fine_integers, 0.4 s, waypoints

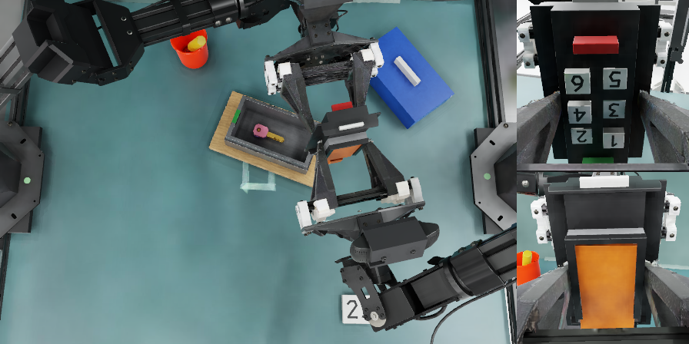R 6 -110 210, 98 22 2, 22 -98 -1, 48. L 37 -102 209, -98 -19 -1, -19 98 1, 52. Camera -149 -7 769, 21 1 -98, 0 -100 -1
554,-11036,20983,-20857,-2124,-21142,4784,3657,-10179,20949,1578,-15749,1393,5236

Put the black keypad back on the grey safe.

533,-11051,20976,-20851,-2107,-21150,500,3669,-10252,20930,1590,-15741,1321,360
